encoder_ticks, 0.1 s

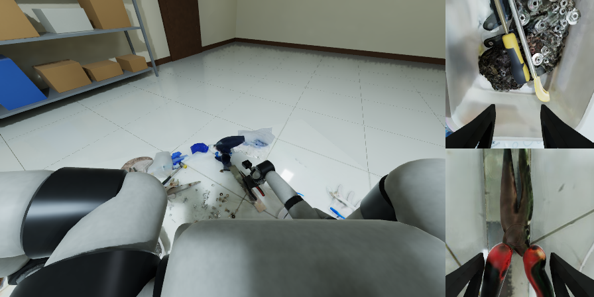R joints 2 11 -23 -93 -6 66 -14, 481 -92 50, 26 15 -95, 47 -88 -1, 61. L joints 9 114 -56 -112 35 0 -11, 108 462 125, -2 -9 -100, -69 -72 8, 41. Torso joints 22. Base. Camera 64 60 759, 70 0 -71, 1 -100 0
2068,2171,1787,993,1979,2802,1886,61,2146,3342,1406,774,2449,2045,1924,41,22,0,0,2048

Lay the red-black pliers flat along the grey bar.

2072,2157,1786,993,1977,2810,1897,20,2143,3348,1401,768,2449,2044,1924,42,22,0,0,2048
